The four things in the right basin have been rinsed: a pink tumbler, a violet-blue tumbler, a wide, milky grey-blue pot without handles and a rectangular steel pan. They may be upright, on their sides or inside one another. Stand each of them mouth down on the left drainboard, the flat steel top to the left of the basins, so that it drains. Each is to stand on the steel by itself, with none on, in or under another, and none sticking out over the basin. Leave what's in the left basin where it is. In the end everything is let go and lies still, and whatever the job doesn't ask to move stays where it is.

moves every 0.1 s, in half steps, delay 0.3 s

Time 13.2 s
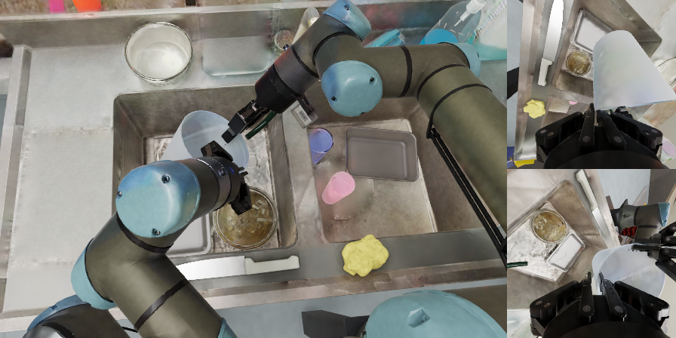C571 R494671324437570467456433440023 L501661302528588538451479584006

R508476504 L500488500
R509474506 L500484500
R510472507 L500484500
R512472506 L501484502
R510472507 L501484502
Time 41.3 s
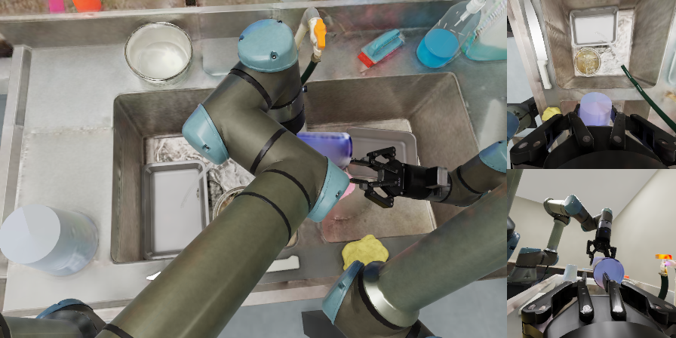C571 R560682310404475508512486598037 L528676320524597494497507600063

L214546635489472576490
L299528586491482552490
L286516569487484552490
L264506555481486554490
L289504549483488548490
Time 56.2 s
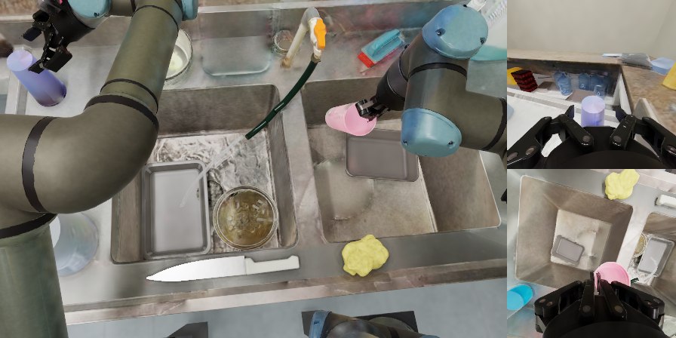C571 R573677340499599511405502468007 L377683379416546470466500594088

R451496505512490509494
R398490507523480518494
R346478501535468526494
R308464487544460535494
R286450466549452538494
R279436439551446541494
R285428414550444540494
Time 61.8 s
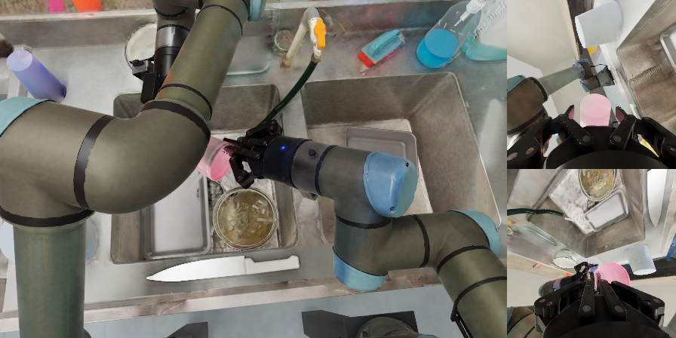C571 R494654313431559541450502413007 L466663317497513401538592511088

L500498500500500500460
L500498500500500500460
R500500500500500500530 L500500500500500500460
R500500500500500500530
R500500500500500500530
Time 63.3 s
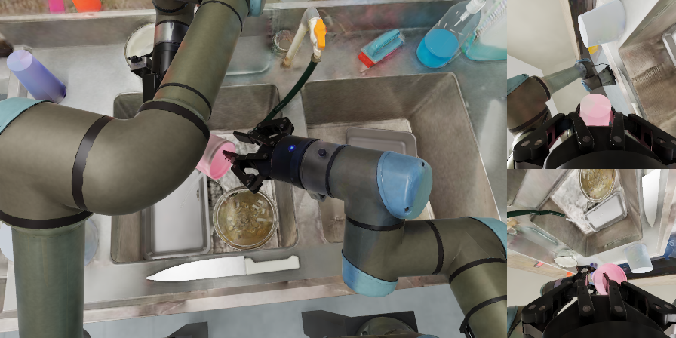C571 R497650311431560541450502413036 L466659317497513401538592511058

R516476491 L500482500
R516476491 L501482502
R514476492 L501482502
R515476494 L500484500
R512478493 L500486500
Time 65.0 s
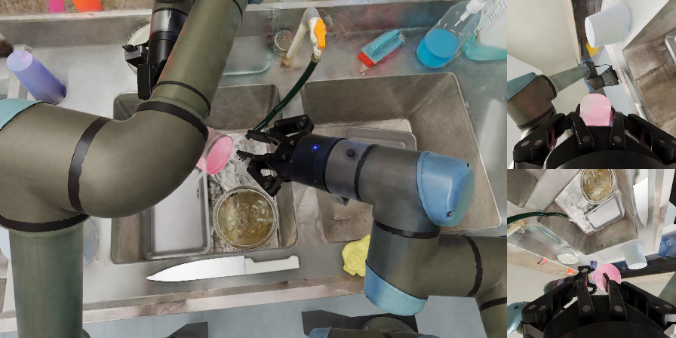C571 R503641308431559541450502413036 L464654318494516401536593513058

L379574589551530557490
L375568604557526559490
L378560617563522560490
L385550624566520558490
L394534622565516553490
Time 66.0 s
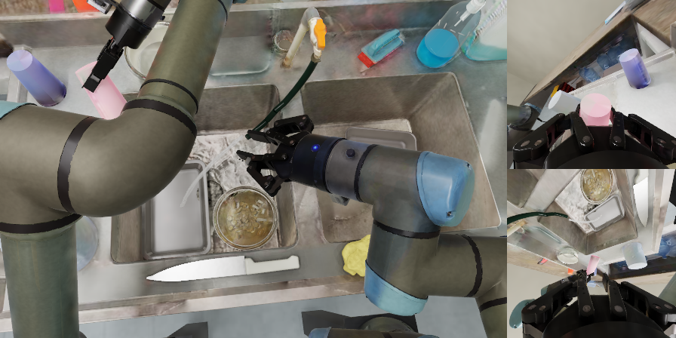C571 R503641308431559541450502413036 L419676357437551442482564575058

L496500505
hold
L500504500
hold
hold
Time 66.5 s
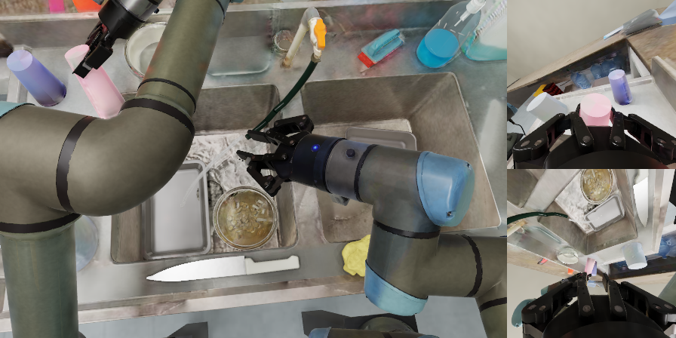C571 R503641308431559541450502413036 L412676367428552454476544586058

L490506507506500505490
L469518526522498516490
L445530547544496529490
L432534559558494537490
L435530554556492535490
L452516539542494526490
L475510516520496513490
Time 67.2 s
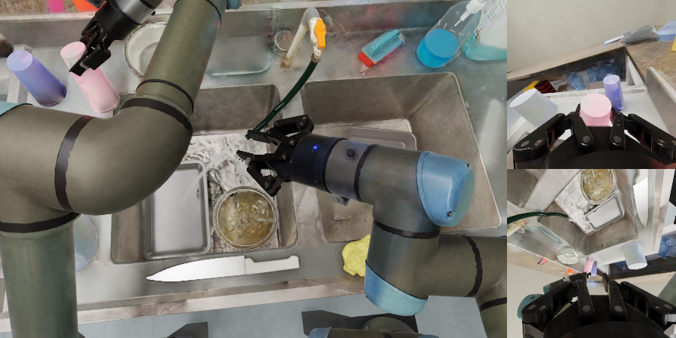C571 R503641308431559541450502413036 L406680373423550461471526592058

L492504503505500504490
hold
hold
hold
hold
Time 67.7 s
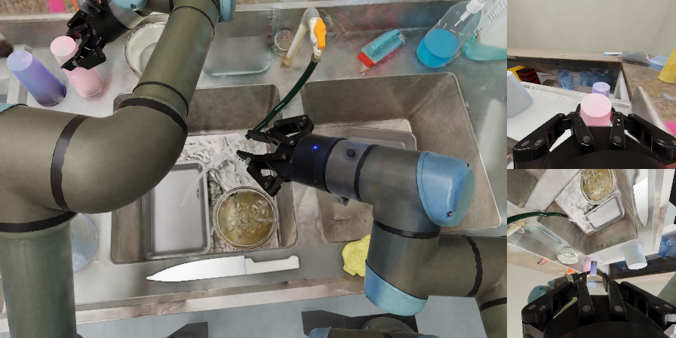C571 R503641308431559541450502413036 L398683379417547470466500594058

L500504500
L499510498
L499516498
L499518498500500497490
L498516501
L499514498
L499508498
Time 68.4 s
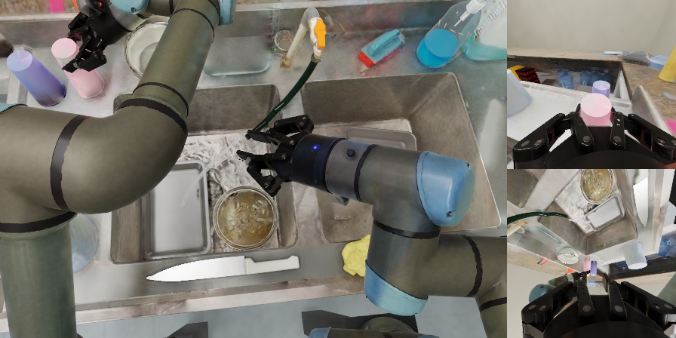C571 R503641308431559541450502413036 L398684379417547470466500594058

L499506498
L500502500498500501530
L500502500498500501530
L498502501500500500530
L501502502500500500524
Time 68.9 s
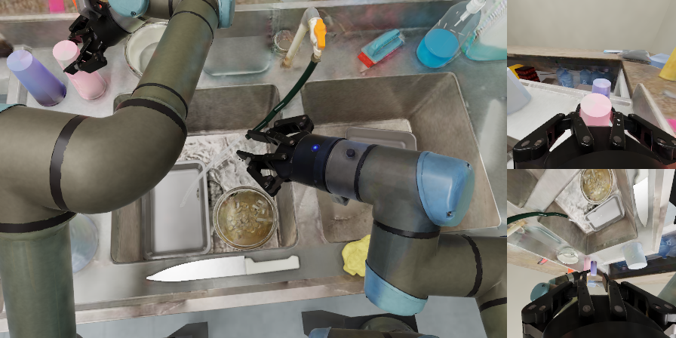C571 R503641308431559541450502413036 L398686379418548470466500594058

L504498502500500500512
L508490501
L515486506
L518482507
L519480508
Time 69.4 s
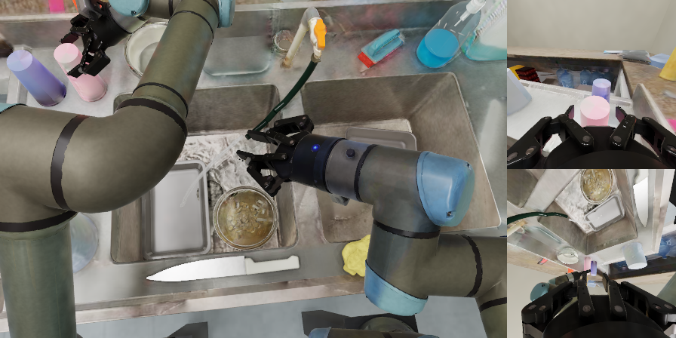C571 R503641308431559541450502413036 L398686379417548470466500594088

L519482506
L520482507
L520482507
L518484507
L515486506
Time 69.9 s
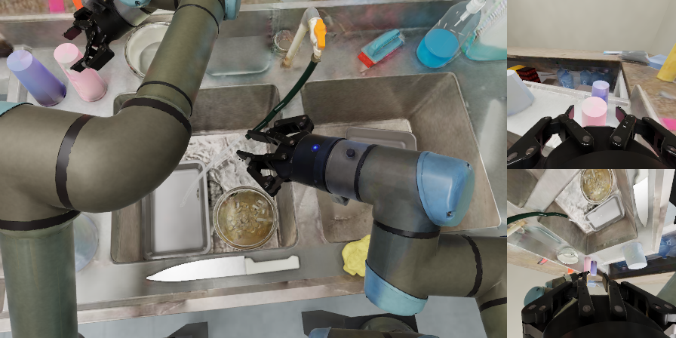C571 R503641308431559541450502413036 L401682380417548470466500594088

L508494504
L505496504
hold
hold
hold
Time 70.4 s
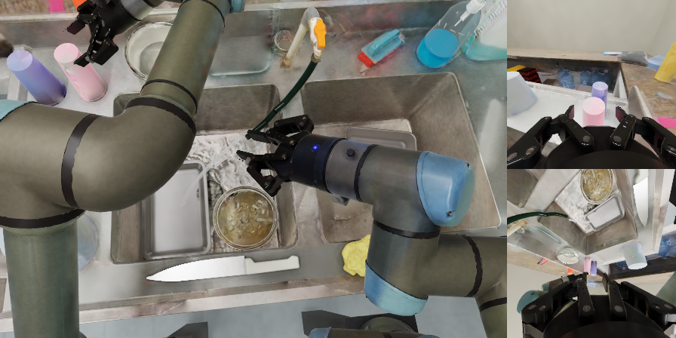C571 R503641308431559541450502413036 L404679381417548470466500594088

hold
R510516513493504498500
R539558546481518492500
R584616585465536484500
R626668608452552476500
R654700604444562472500
R667710585443564471500
R659698558448560471500
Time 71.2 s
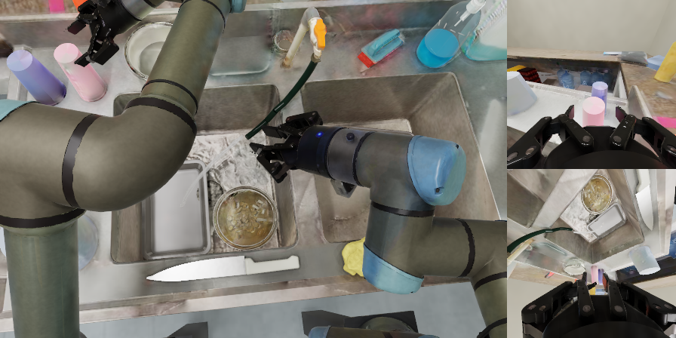C571 R509650315438566541442496419036 L404679381417548470466500594088

R634662532459548476500
R588606514474532482500
R542548506488514491500
R511512504
hold
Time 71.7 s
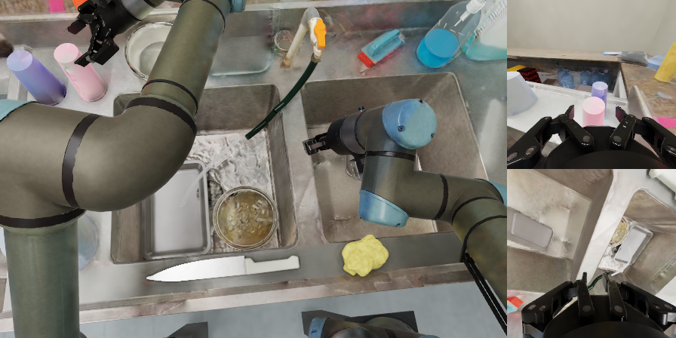C571 R543694332472592529410486458036 L404679381417548470466500594088

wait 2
R505504506
R518520521496506495500
R537544542491512492500
R557570562486520485500
R572596576484522482500
R585622583482526479500
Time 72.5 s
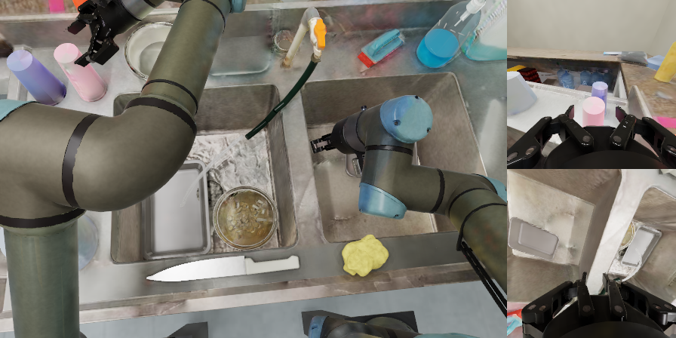C571 R550701333478594526407488465036 L404679381417548470466500594088

R593646583479528476500
R598664577481530474500
R597676565483530470500
R590682550484528472500
R581678534486526471500
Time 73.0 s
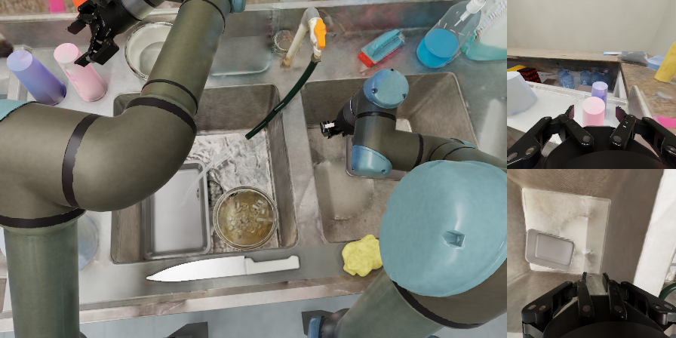C571 R566723350496599516402498483036 L404679381417548470466500594088

R570664520488524474500
R558642507490520477500
R543610500494514485500
R525570496496508491500
R513532498499504496500
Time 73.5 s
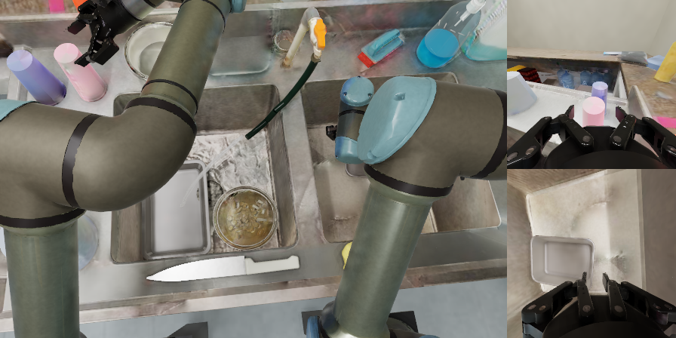C571 R586762361520598502402520503036 L404679381417548470466500594088

R503508498
hold
hold
hold
hold
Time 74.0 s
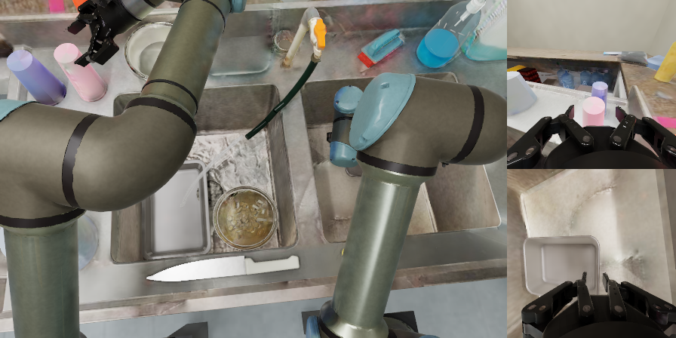C571 R592777361527596498404527509036 L404679381417548470466500594088

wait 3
R499508496
R500514493
R501522492500498500500
R504524492
R506528495
R508526497
R506518501
R506516501
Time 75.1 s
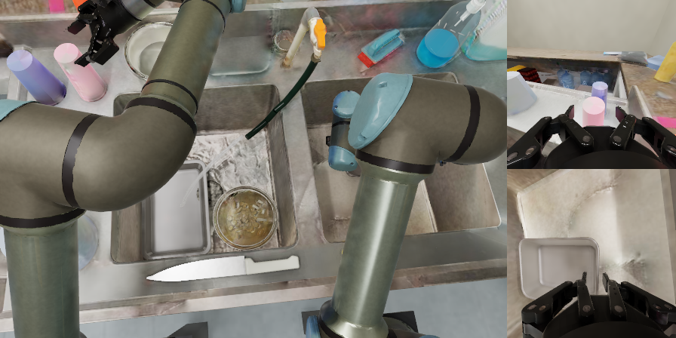C571 R591780360527596498404527508036 L404679381417548470466500594088

R506516501
R507520500
R506516501
R506516501
R504514502
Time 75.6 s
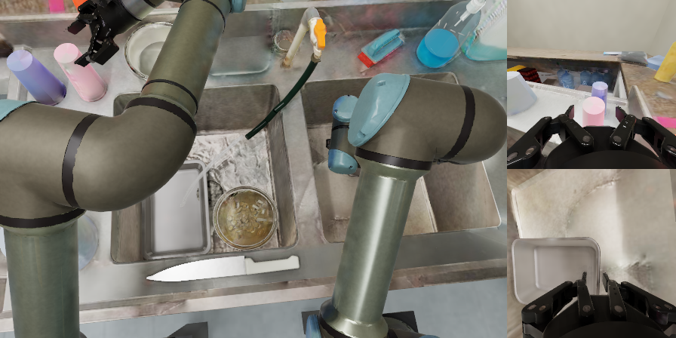C571 R593785359527596498404527508036 L404679381417548470466500594088

R504510502
R502504503
R501500502500500500464
R501500502500500500464
R501500502498500501465
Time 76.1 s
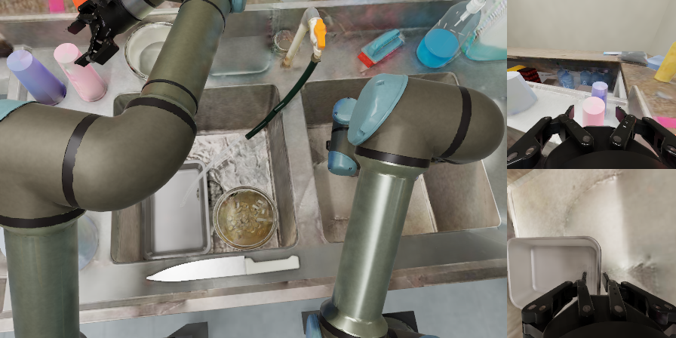C571 R593788359527596498404527508036 L404679381417548470466500594088

R501500502498500501480
R501500502500500500495
R500498500500500500495
R500498500500500500495
hold
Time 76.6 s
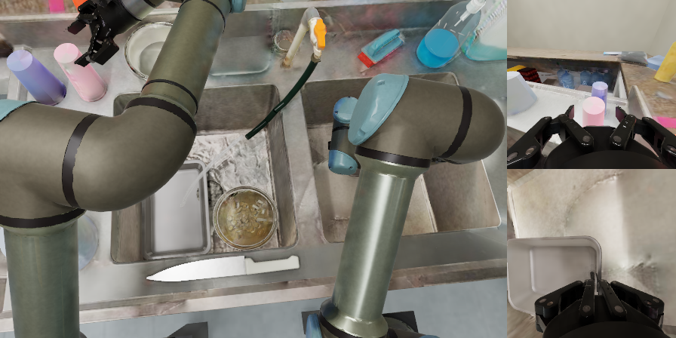C571 R594788359527596497404527508005 L404679381417548470466500594088

R500492500
R501486502
R501478502
R501476502
R500476500
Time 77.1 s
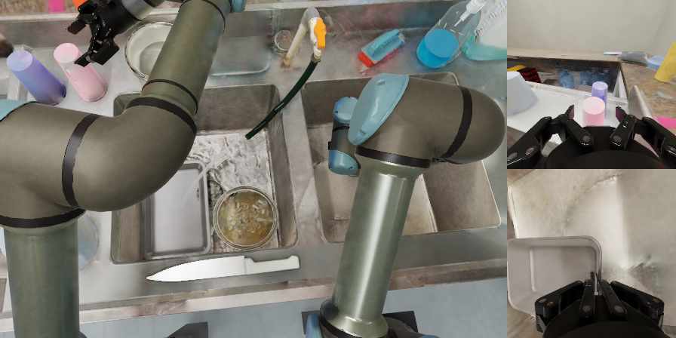C571 R594788359527596497404527508005 L404679381417548470466500594088

R500478500
R500486500
R500492500
hold
hold
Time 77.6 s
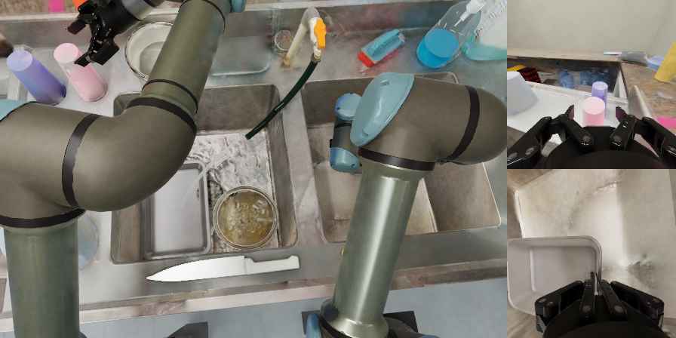C571 R594783359527596497404527508005 L404679381417548470466500594088

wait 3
R497488502502498499495
R489450506506496495495
R476398508511494492495
R465348506517490490495
R453316498520488487495
R447298483525488486495
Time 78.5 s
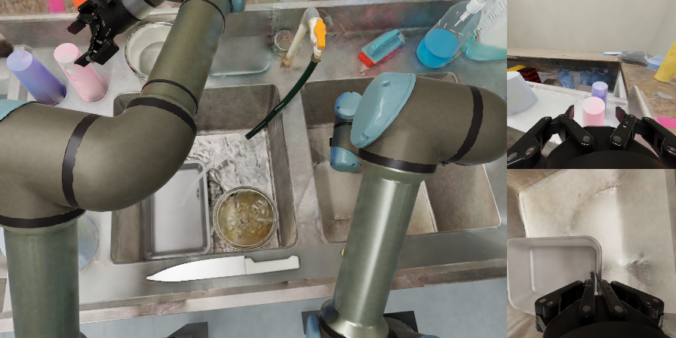C571 R592777359528596500404528507005 L404679381417548470466500594088

R442296469526488485495
R445306454528488487495
R449326446526488488495
R458354441523490490495
R467392450517494492495
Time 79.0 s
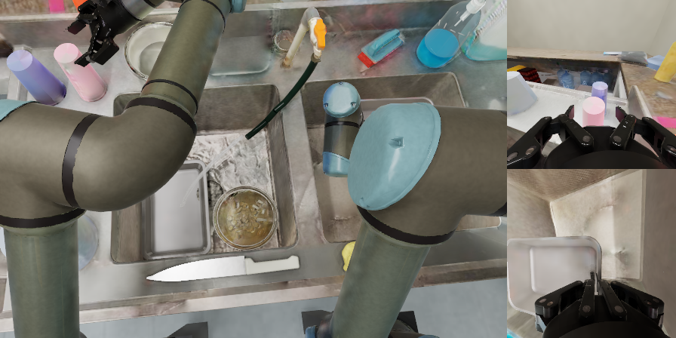C571 R582736356537591518407536504005 L404679381417548470466500594088

R481434464511496494495
R491472484
R499494496
hold
hold
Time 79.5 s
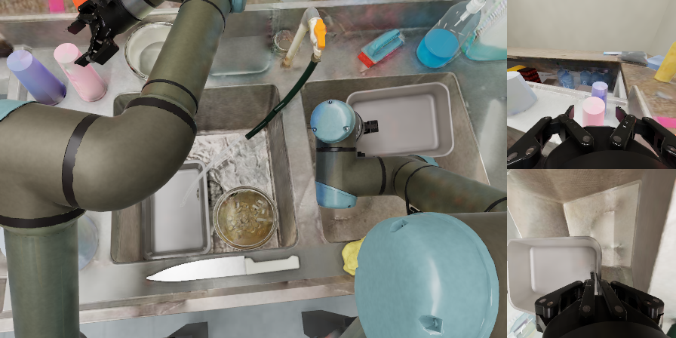C571 R574710346541585533409542504005 L404679381417548470466500594088

hold
R487496502504500502495
R448482501511496504495
R393460498523492510495
R338438487534486519495
R294420470542484529495
R263406441544478539495
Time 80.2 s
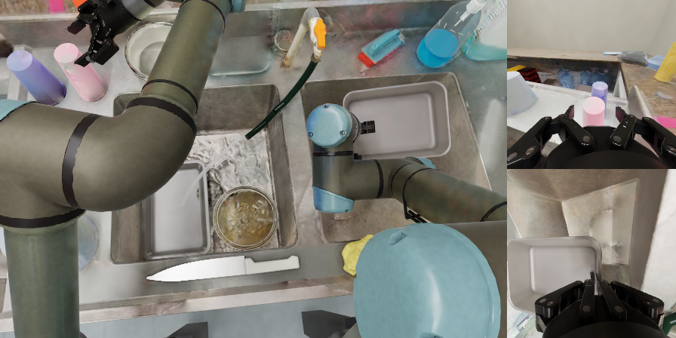C571 R569707345539584538409540505005 L404679381417548470466500594088

R246392409543476547495
R244384373541472554495
R256382343536470561495
R281384319528468564495
R316390308520468563495
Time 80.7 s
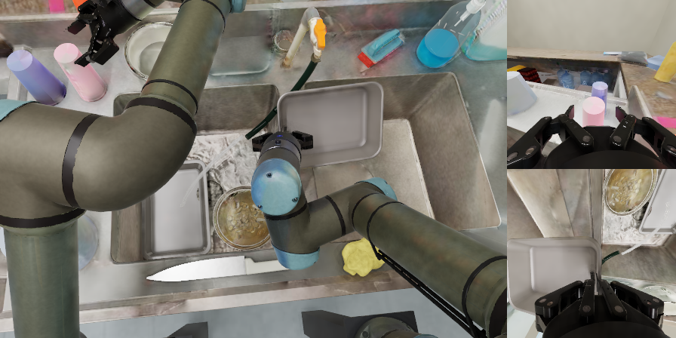C571 R520688334509574567401513499005 L404679381417548470466500594088

R352400311511470557495
R391416329505472549495
R425436364502478539495
R457460413501486524495
R482482459500494510495
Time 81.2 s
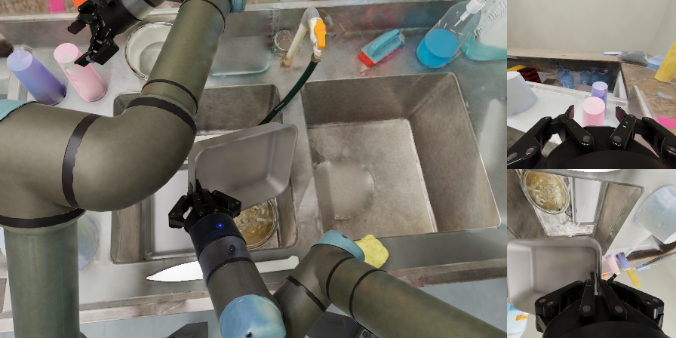C571 R477663294462554575408469475005 L404679381417548470466500594088

R497496490
hold
hold
hold
L508500494
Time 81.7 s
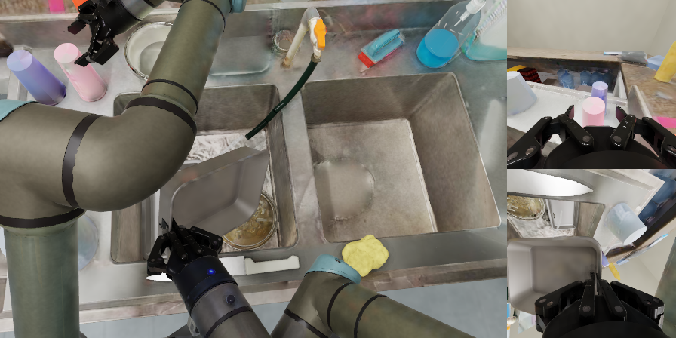C571 R469656279448547572416457467005 L404679381417548470466500594088

L532494479502494493500
L565486453505488486500
L601474429506482478500
L629468405505478474500
L653460384504472469500
L668454368504468465500
L680448354502466463500
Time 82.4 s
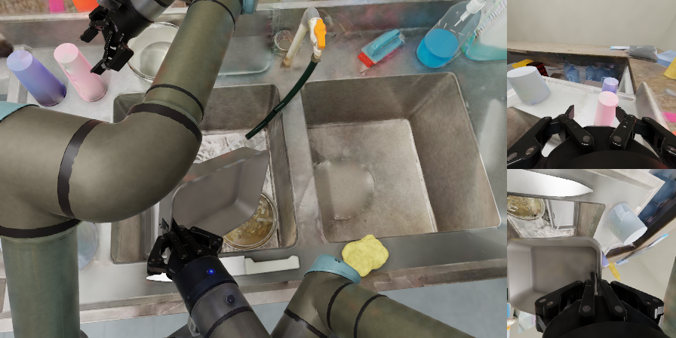C571 R469656279448547572416457467005 L414678375423554466461501592088

L684442346500466463500
L681438341496466465500
L670436344495466466500
L654436352493468468500
L633438367491472472500
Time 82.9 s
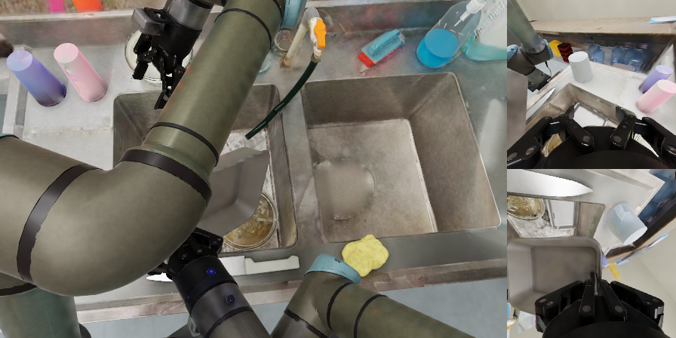C571 R469656279448547572416457467005 L452668345450572452441512580088

L607446387490478477500
L581456414492482483500
L549472445496488491500
L519486476499494496500
L504496492
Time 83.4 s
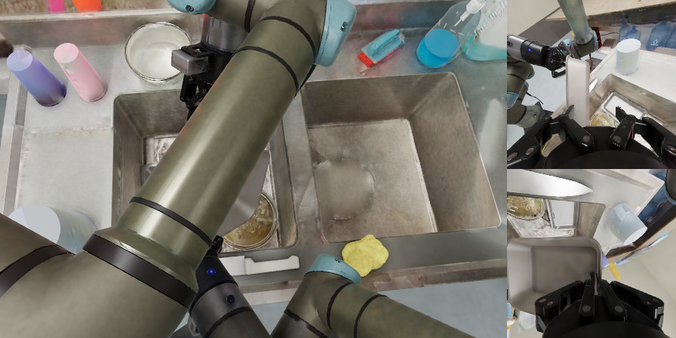C571 R469656279448547572416457467005 L485655314480577439430532563088

hold
hold
hold
L499502496
L497508492
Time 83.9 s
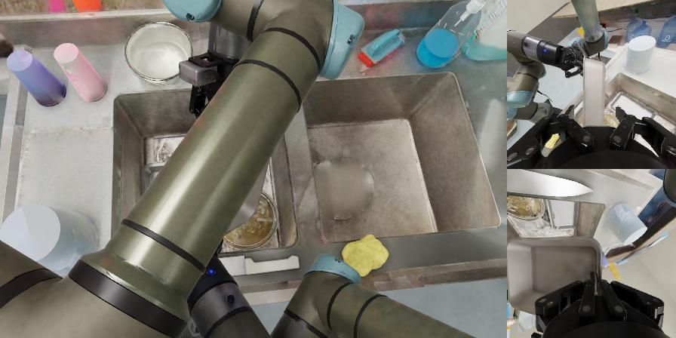C571 R469656279448547572416457467005 L491651307487576437428536559088

L496514488
L496518485
L497518482
L497520482
L495518484
L496520485
L496516485
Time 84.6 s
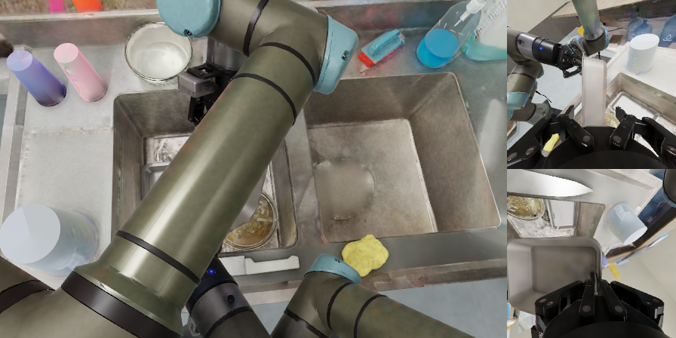C571 R469656279448547572416457467005 L491655304487577437428536559088

L498514487
L498508491
L500504497
L500500500500500500460
L500498500500500500460
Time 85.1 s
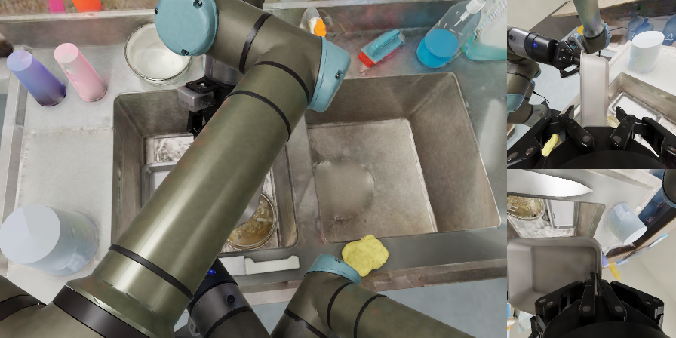C571 R469656279448547572416457467005 L490659301487577437428536559088

L500498500500500500460
L500498500500500500460
L500498500500500500460
L500498500500500500460
L500500500500500500460
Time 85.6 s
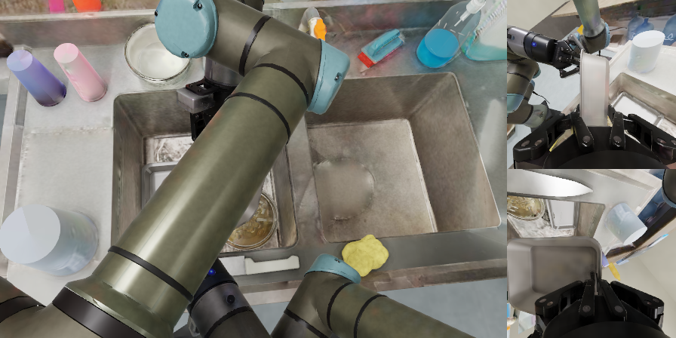C571 R469656279448547572416457467005 L490659300487576437428536559057

L500500500500500500460
R500500500500500500531
R500500500500500500531
R500500500500500500531
R500500500500500500519
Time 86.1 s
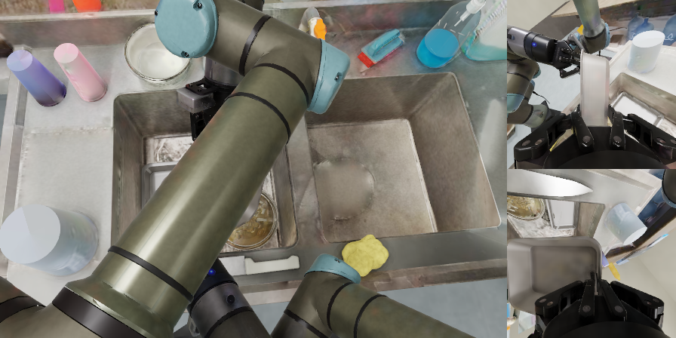C571 R469656279448547572416457467005 L490659301487576437428536559056

R503494498500500500507 L500496500
R505488494 L500492500
R507480490 L500488500
R509478488 L500488500
R509476488 L500486500
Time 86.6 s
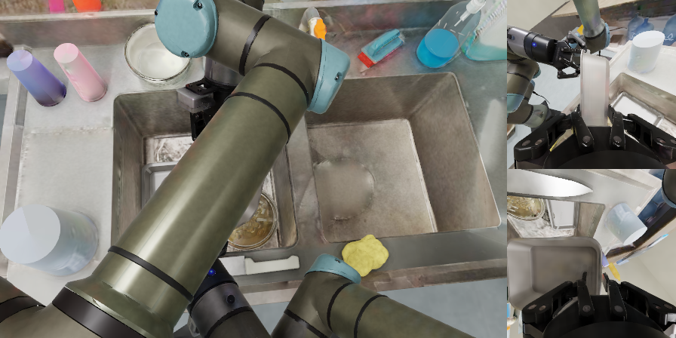C571 R469656279448547572416457467036 L490659300487576437428536559056

R509476488 L500486500
R509476488 L500486500
R509474488 L500486500
R509474488 L500486500
R508474487 L500484500
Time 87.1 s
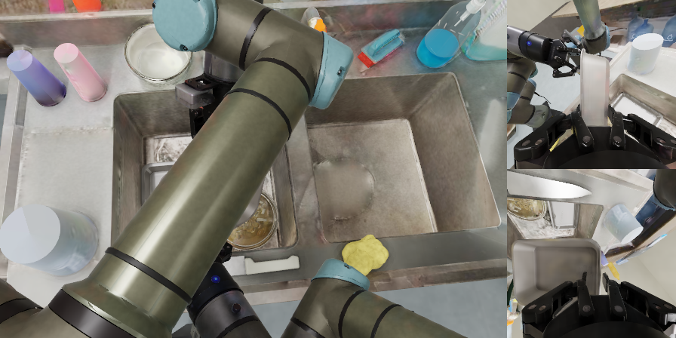C571 R471652276449547571416457467036 L490656300487576437428536559056

R509474488501500502540 L500486500
R507474490501500502540 L500486500
R509474488501500502540 L500486500
R508476487500500500539 L500486500
R509474488500500500527 L500486500
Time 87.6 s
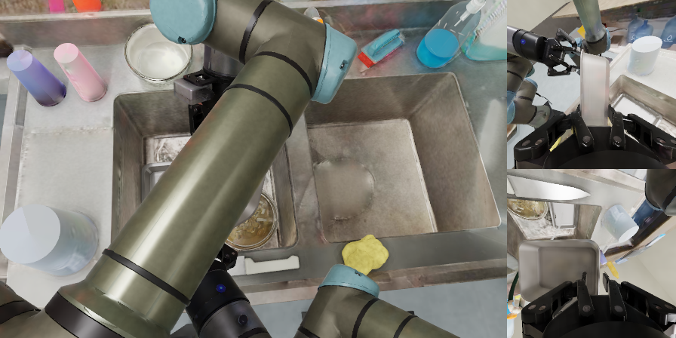C571 R473647273448547571416457467037 L490653301487576437428536559056

R507474490500500500515 L500486500
R507476490 L500486500
R506478491 L500488500
R504486495 L500492500
R502492499
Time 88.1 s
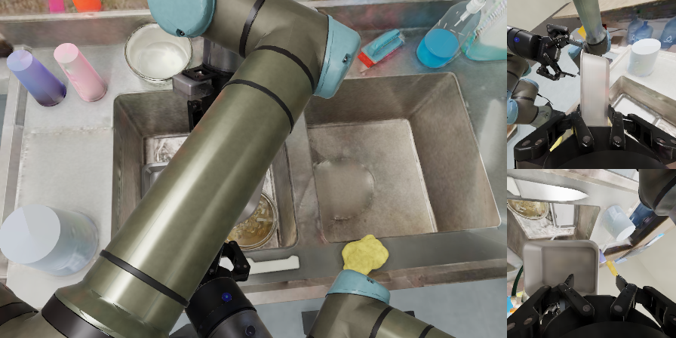C571 R475642271448547571416457467088 L490650300487576437428536559056

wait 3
L494506502501500504490
L477520510504498515490
L453538521508496531490
L427558533512494546490
L407570543518492557490
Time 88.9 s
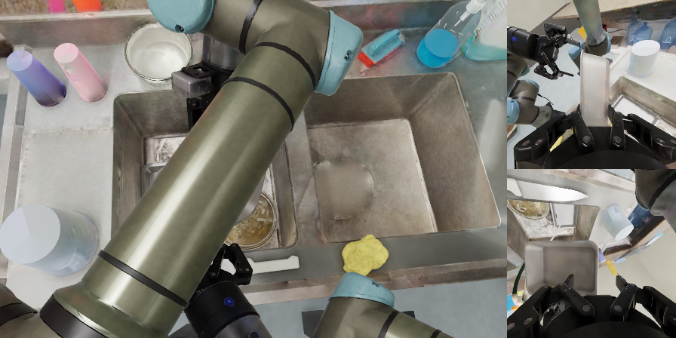C571 R476640270448547571416457467088 L489649301486577437427535559056

L391576552524492565490
L383574561530492570490
L379570566534494572490
L383562571539496568490
L390554570541500564490
